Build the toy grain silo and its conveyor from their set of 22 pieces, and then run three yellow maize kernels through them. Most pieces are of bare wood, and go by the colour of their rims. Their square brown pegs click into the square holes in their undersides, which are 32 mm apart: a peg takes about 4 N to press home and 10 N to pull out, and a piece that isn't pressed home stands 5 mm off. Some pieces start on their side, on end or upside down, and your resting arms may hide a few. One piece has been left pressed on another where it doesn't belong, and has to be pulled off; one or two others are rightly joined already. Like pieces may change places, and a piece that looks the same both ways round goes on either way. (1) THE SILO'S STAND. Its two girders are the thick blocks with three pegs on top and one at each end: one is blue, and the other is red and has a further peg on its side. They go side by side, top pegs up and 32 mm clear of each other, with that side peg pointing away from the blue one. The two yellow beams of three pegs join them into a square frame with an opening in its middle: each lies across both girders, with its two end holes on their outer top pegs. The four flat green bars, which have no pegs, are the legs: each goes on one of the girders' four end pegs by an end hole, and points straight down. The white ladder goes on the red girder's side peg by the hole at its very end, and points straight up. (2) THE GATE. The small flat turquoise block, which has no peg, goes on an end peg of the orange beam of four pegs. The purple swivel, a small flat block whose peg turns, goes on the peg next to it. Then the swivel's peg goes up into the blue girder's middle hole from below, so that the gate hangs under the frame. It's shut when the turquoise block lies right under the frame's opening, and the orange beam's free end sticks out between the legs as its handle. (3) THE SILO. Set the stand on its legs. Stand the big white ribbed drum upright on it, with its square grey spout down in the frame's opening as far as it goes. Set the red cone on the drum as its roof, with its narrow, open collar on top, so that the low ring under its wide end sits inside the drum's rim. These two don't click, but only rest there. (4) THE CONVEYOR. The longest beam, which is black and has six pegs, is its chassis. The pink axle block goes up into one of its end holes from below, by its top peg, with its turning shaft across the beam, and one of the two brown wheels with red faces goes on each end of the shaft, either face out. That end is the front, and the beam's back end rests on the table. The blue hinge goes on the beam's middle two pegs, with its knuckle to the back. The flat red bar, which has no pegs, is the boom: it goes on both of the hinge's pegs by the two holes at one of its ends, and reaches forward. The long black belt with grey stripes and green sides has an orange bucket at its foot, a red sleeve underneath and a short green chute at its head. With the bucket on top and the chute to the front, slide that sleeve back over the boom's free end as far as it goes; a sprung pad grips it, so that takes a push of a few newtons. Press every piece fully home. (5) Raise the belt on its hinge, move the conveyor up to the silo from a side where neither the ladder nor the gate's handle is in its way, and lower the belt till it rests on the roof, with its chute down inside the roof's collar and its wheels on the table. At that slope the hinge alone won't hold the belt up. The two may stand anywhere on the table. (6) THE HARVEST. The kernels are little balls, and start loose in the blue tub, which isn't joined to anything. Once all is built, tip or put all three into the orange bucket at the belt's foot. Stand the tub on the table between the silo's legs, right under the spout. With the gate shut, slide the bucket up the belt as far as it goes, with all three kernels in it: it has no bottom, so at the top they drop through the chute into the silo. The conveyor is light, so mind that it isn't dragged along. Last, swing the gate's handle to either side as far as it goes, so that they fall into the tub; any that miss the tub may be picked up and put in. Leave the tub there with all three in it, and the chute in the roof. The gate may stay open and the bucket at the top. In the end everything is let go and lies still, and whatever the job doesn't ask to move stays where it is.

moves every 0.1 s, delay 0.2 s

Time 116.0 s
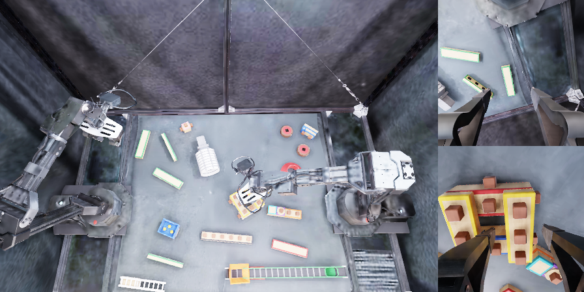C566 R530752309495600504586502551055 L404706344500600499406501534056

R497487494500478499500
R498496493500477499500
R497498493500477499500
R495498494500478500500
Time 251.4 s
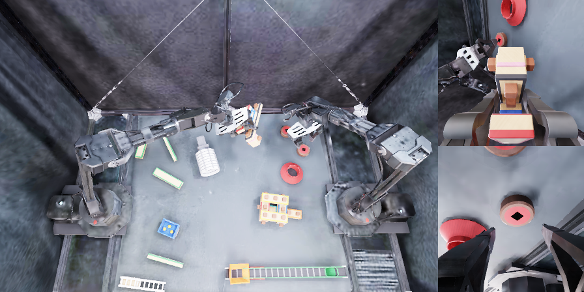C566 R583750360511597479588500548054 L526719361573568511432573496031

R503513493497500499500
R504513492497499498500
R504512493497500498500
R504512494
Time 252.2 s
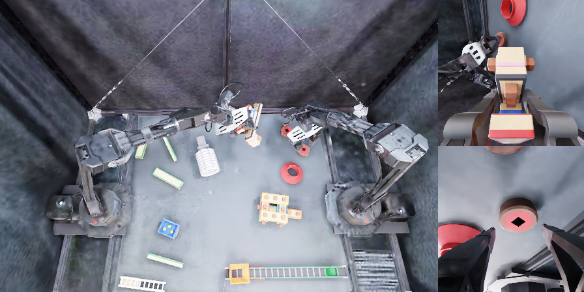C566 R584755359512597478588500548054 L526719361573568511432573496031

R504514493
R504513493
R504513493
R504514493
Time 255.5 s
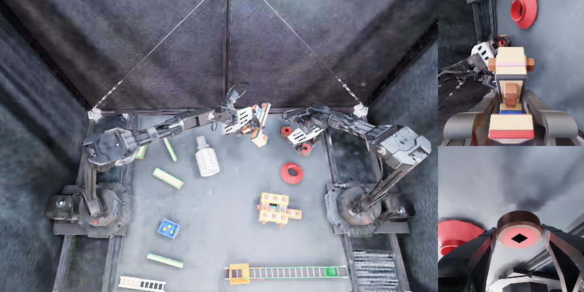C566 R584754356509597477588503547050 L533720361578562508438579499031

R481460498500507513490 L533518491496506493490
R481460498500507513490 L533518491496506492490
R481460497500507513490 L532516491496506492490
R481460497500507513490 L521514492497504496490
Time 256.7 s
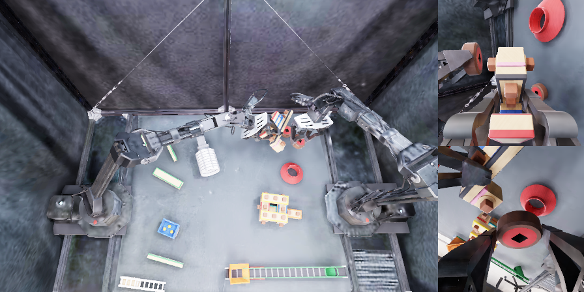C566 R567719348466591476587540528050 L550727358587550496450587502031

R492488503500503504490 L500501499
R491491503501503504490
R490493503501502504490
R489494502501502504490
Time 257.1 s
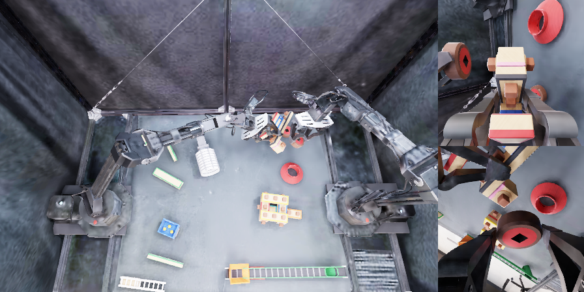C566 R564715348461589476586545525050 L550727358586550495450587501031

R489495501500502504490
R490496501500501503490
R494497500
R496498501
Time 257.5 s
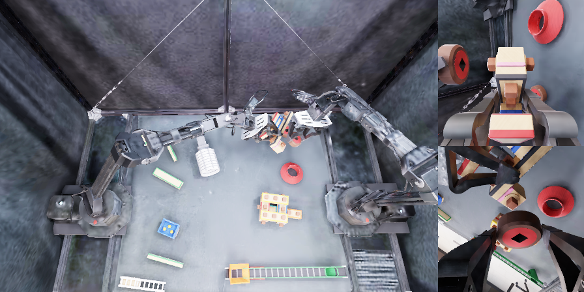C566 R562714348456587478585548523050 L550727358587550495450587501031

R497498501
R497499501
R497498501
R497498501
R498499501
hold
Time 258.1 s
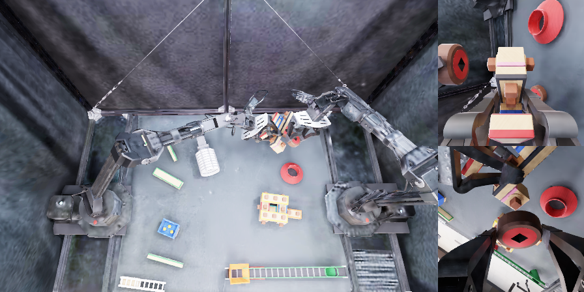C566 R561714348456587478584549523050 L550727358587550495450587501031

hold
hold
hold
hold
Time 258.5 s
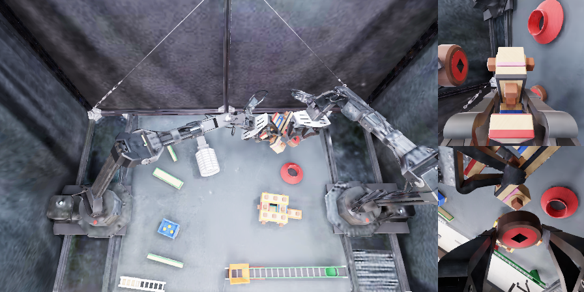C566 R561714348456587478584549523050 L550727358586550495450587501031

hold
R498505500500498501490
R495510500
R496509499
R497511497500497500490
R498512497499496500490
R498512497499496500490
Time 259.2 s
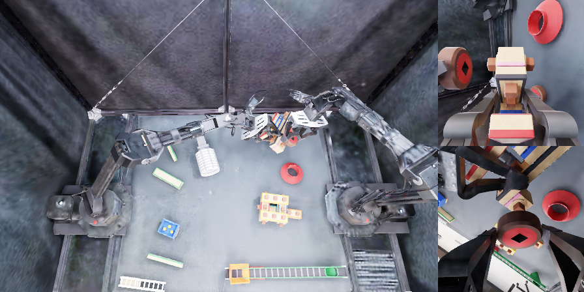C566 R559715348455586478584550523050 L550728358586550495450587501031

R498510497
R498510496
R498511497
R498510497
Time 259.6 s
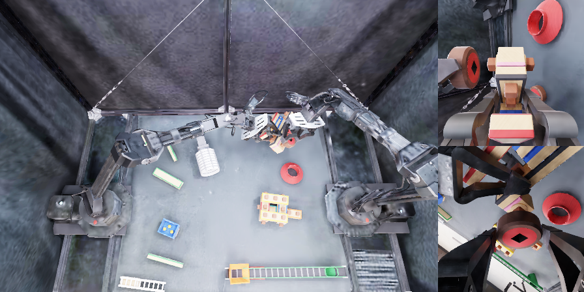C566 R558718348455586476583550526050 L550728358586550495450587501031

R500508497
R501505497
R502504497
R502504497
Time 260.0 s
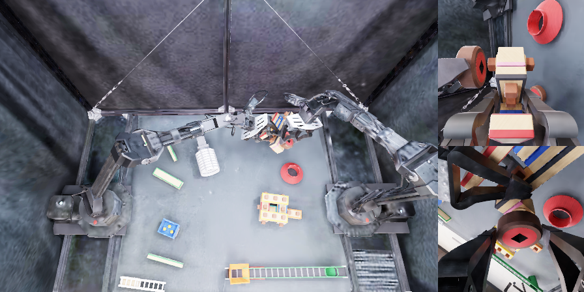C566 R557720348455586476583550526050 L550728358586550495450587501031

R502503498
hold
hold
hold
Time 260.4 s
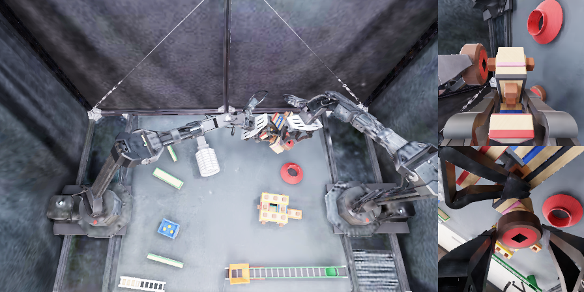C566 R557721348456586476583550526050 L550728358586550495450587501031

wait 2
R499500501
R499501501501499500490
R498501501
R498502500
R498503500
R498503500
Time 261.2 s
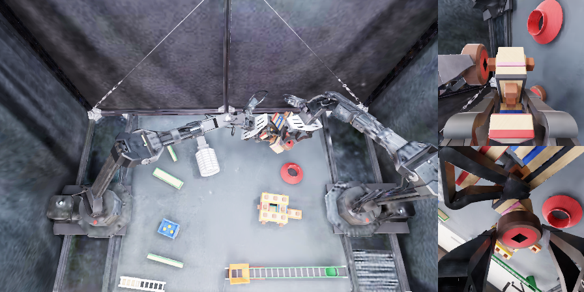C566 R557721348456586476582550527050 L550728358586550495450587501031

R498504500
R497503499
R498503499
R498502499
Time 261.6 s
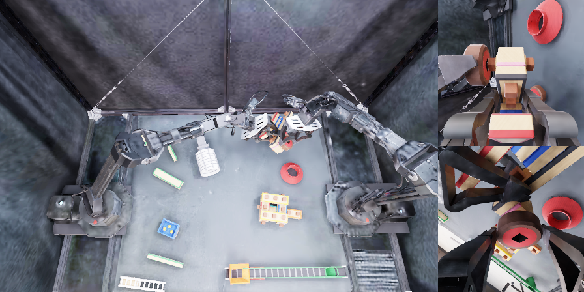C566 R556721348456586476582550527050 L550728358586550495450587501031

R499502499
R499501499
hold
hold
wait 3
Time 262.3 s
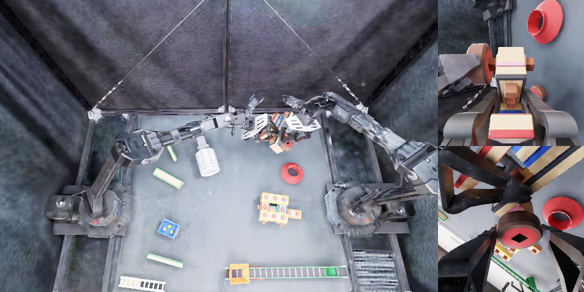C566 R556722348456586476582550527050 L550728358586550495450587501031

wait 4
R499503499
R499506499499500500490
R499506499
R499506499
R498507499
R497509499
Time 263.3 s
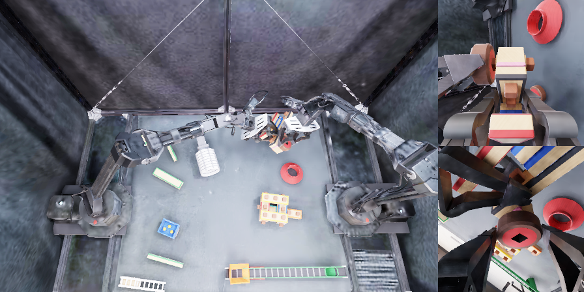C566 R556723348456586475582550527050 L550728358586550495450586501031

R497510498
R497510498
R497510498 L502498499
R497512496 L502498498
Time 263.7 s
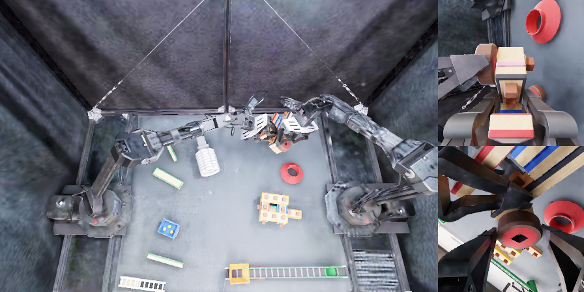C566 R555725348455586476582550527050 L550728358586551495449586501031

R500500500500500500490 L502496498
R500500500 L503496496
L503496496
L503497498
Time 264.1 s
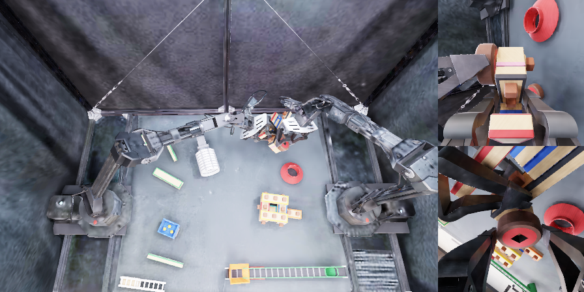C566 R554725348455586477582551527050 L549729359586551496449586502031

L503497498
R499502500500500500514 L502496499
R500502501500500500509 L503498497
R499499502501500500508 L502497499
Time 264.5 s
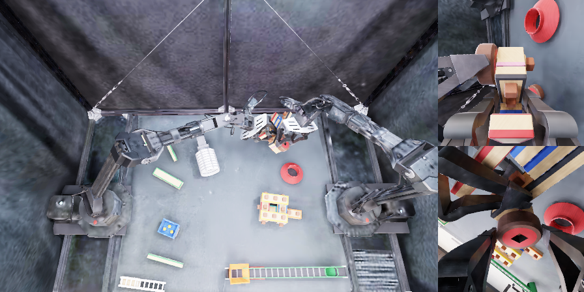C566 R554725348455586476582551527051 L550729358586551495449586501031

R498496503502500501500 L498504501
R505484507 L496505504
R511472510 L496505504
R516463512 L497504504
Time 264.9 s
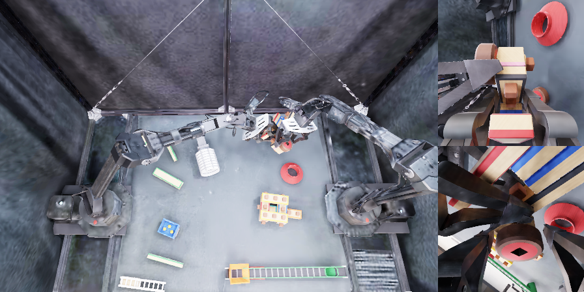C566 R554725348455586476582551527058 L551726357587549495451587500031

R520460514 L497505503
R518465523501501493500 L491499503494497501490
R516470532500501486500 L484496503487495502490
R511479527500501487500 L484495504487494502490
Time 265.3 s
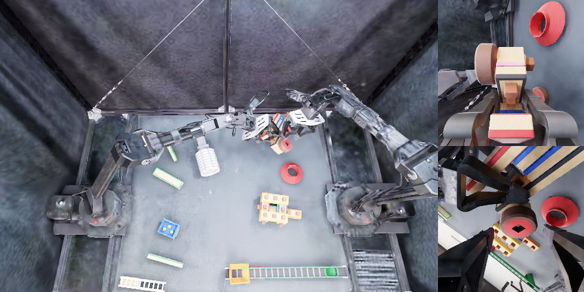C566 R559715352456586476582550528058 L551727357587550495450587500031

R511487531501500485500 L481492506485494502490
R511491537501500483500 L479491505482493502490
R509494529501500487500 L483493504486495501490
R508496529501500486500 L482493504486494501490
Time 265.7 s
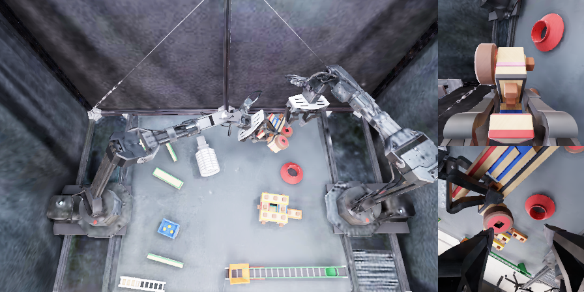C566 R562709360468592476588538528058 L547725357586550492449585486031

R509497535502500483500 L480493503482493502490
R507498527501500487500 L484495503486495502490
R507510521502500490500 L484496504487496502490
R506521519502500492500 L483497503486495502490
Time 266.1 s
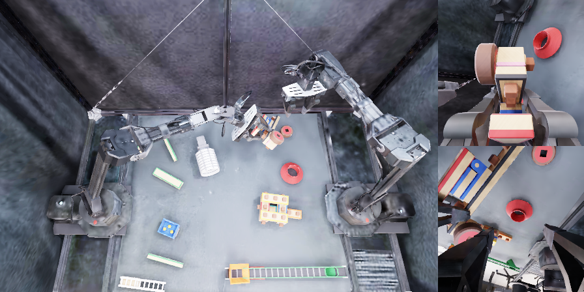C566 R565709371487596475593520530058 L542721358587549489450580466031

R506529520502500491500 L483494502485495502490
R504532516502500494500 L482496503485494502490
R502534512502500496500 L482495503484494502490
R503536508502500497500 L482496503484494502490
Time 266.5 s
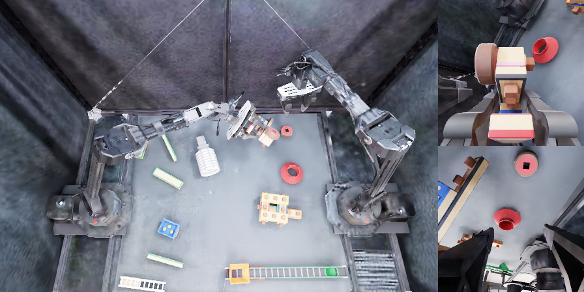C566 R567717378498597475595509530058 L537718358587548486452573451031

R503537506501500496500 L482496503484495502490
R504539506501500496500 L482496502484495502490
R503537506501500497500 L483497503484494502490
R504538504501500497500 L482496503484494502490
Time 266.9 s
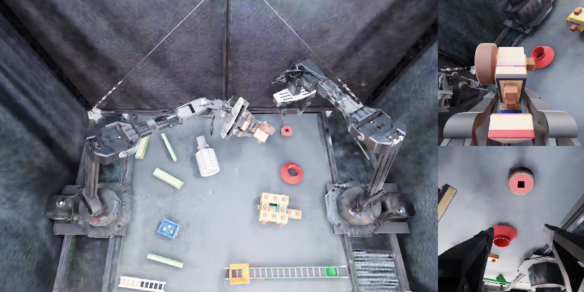C566 R567730381502597476595505530058 L532715359587546483455562436031

R504538503501500497500 L481496502483494503490
R504534501 L482497502484495503490
R503519501 L481497502481494503490
R503506501 L478495503478492503490
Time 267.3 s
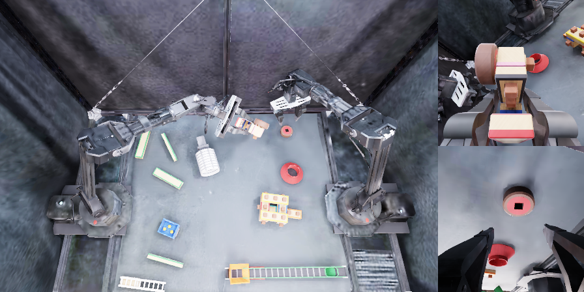C566 R568746383506597476595502530058 L526711360588544481459547422031

R502499501 L476494504477492503490
R502498501 L475493504476492502490
R502497501 L475494503476492502490
R501497500 L476494502476492503490
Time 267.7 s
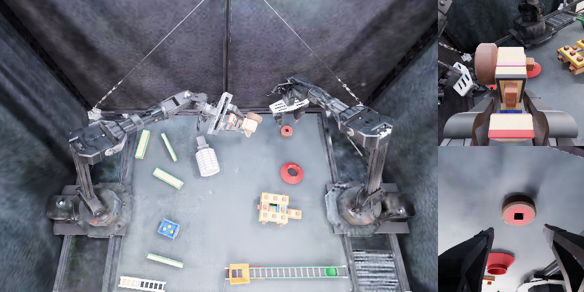C566 R568750383507597476595501530058 L519707361589541478465527410031

R502497500 L484499502483494502490
R501497501 L486499502484495502490
R500496501 L485500501483495502490
R500496501 L484500501483495502490
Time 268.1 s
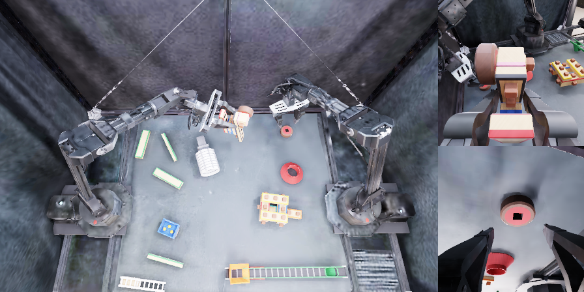C566 R568750383507597476595500530058 L512703362590537477473506404031

R500497501 L489502502489496502490
R500497501 L491504501490497502490
R500498500 L492503501489497502490
L491504501489497502490
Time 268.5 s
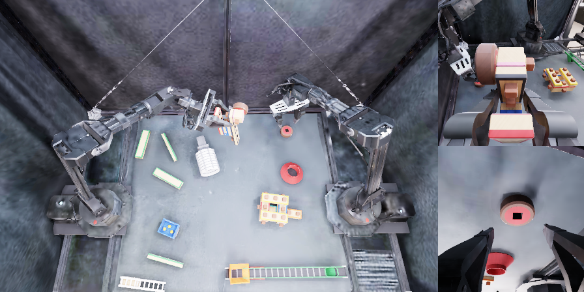C566 R568750383507597476595500530058 L508701363591535476477493403031

L491504501489497501490
L490504502488496501490
L491505501488496502490
L494506501491497502490
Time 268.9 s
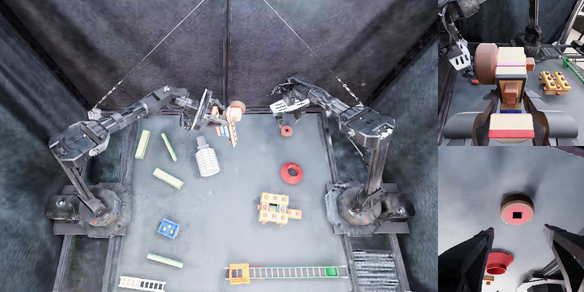C566 R568749383507597476595501530058 L506700363591533476480485403031

L497506501494499501490
L498507501495499501490
L498508500496499501490
L499508502496499501490
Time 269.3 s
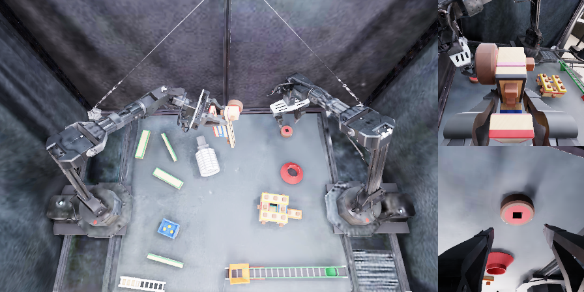C566 R568749383507597476595501530058 L504699363591532476482480404031

L499508502496499501490
L499508502496499501490
L499507501497500501490
L500507501
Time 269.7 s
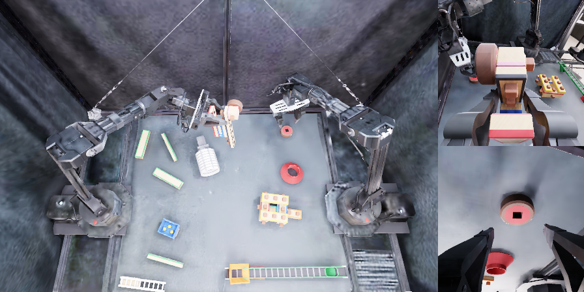C566 R568749383507597476595501530058 L504699363592532476482479404031

L501507500
L501505500
hold
hold
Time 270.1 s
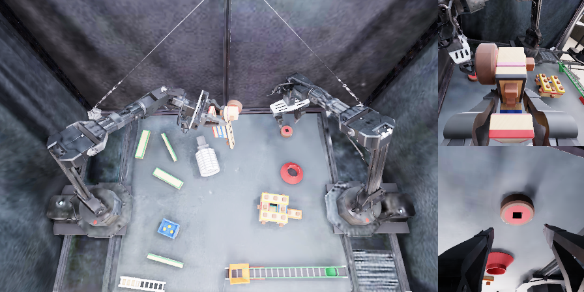C566 R568749383507597476595501530058 L504700363591532475482477404031

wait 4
R501502499500504499500
R502504497499508499500
R503506496499510499500
R504506496499511499500
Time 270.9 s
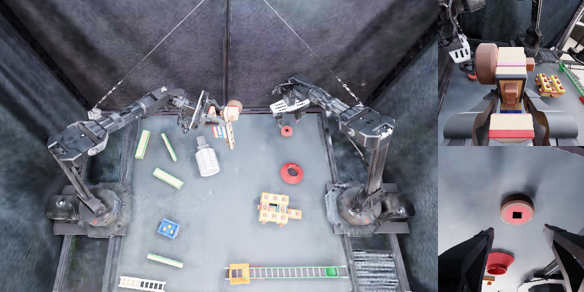C566 R569750382507597476596500528058 L504701363591532475483476404031

R504505498500508500500
R504504500500513500500
R503504499500518500500
R504505499500522500500
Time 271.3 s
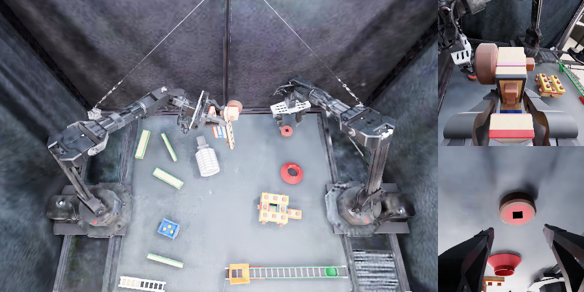C566 R569751381506597475598499518058 L504701363591532475483476404031

R505505500500523500500
R504507500500516500500
R502508499500509500500
R501509499500505500500
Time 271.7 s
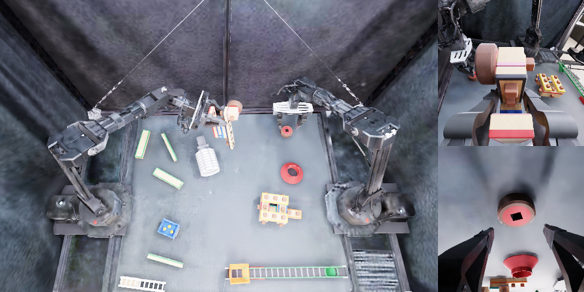C566 R569753380500597474600498496058 L504701363591532475483476404031

R501509499500504500500
R502510498500503500500
R501511498500503500500
R501511497499504500500
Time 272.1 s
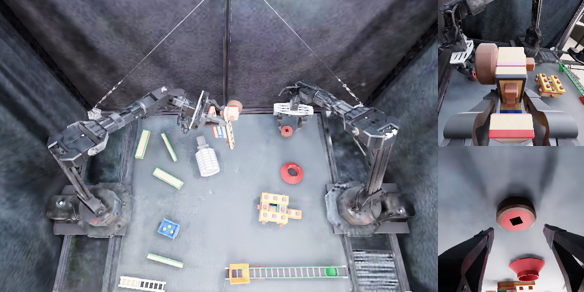C566 R569755379498597475599499488058 L504701363591532475483476404031

R501509498499503500500
R502510498
R502511498
R502513498
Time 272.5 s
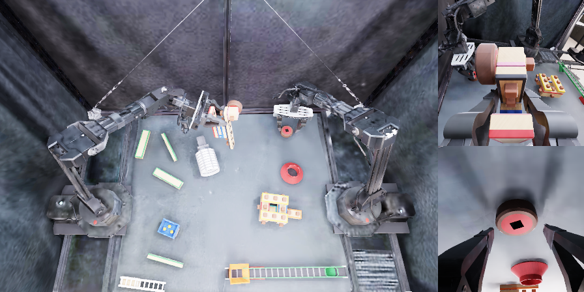C566 R569757379497597475599499485058 L504701363591532475483476404031

R501514497
R501515496
R502516496
R501515496
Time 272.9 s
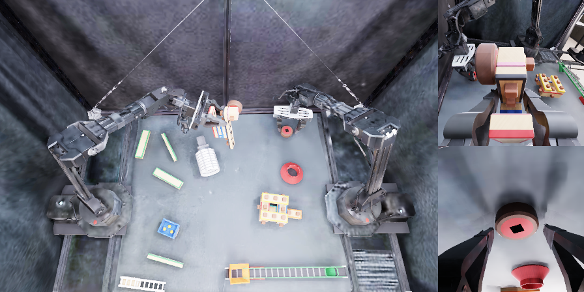C566 R569759379497597476599500485058 L504701363591532475483476404031

R500510498
R499505502500501500500
R498503504
R498502504
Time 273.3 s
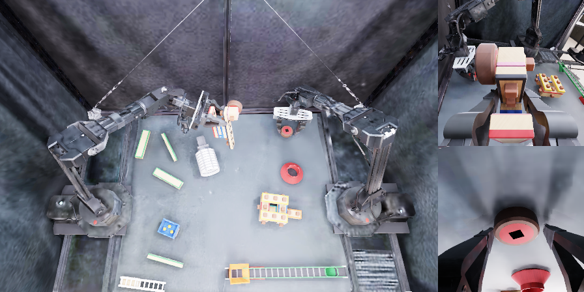C566 R569761378496597476599500484058 L504701363591532475483476404031

R498503503
R498503502
R499504502
R499504502
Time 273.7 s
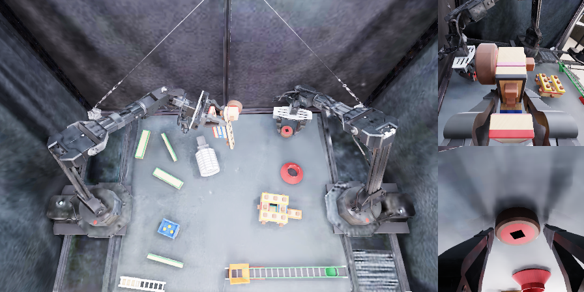C566 R569761379496597477599500484058 L504701363591532475483476404031

R499504502
R499504500
R499502501
hold
hold
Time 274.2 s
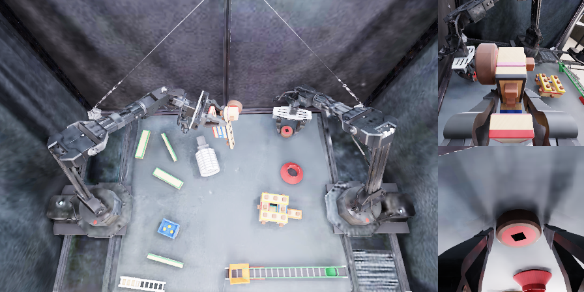C566 R569761379496597476599500484058 L504701363591532475483476404031

hold
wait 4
R500500500501500500460
R500500500501500500460
R500500500500500500460
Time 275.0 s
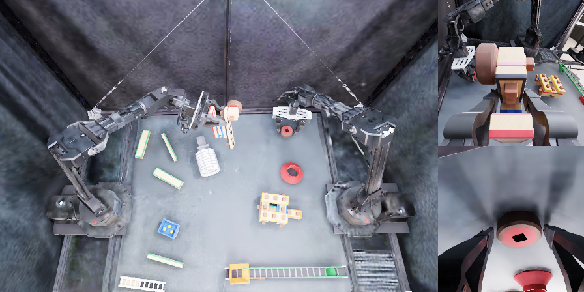C566 R569762379496597476599500483054 L504701363591532475483476404031

R501500499500499500460
R500500499500500500460
hold
hold
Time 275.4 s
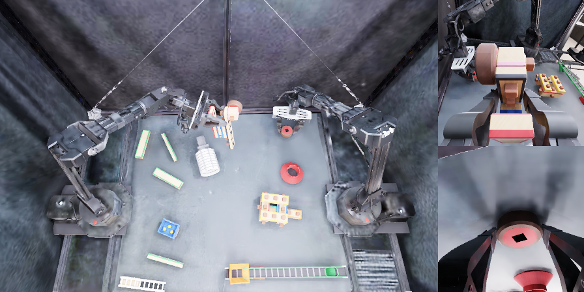C566 R569762379496597476599500483050 L504701363591532475483476404031

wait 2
R500485499 L504505498495500502490
R499470499 L509511496490500505490
R499462499 L512514495488500505490
R496457501503501500490 L514511493490501504490
R495455500504501501490 L515510493489501504490
R493452500504501501490 L515510494489501505490
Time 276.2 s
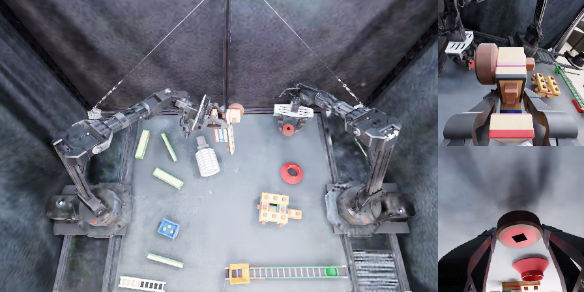C566 R569754378497597475599499483050 L506706362590534472485464408031

R495465501503501501490 L511504497493501503490
R495466501503501500490 L511504496493501503490
R495462501503501500490 L512506496491501503490
R493454500504502501490 L514509495489501504490
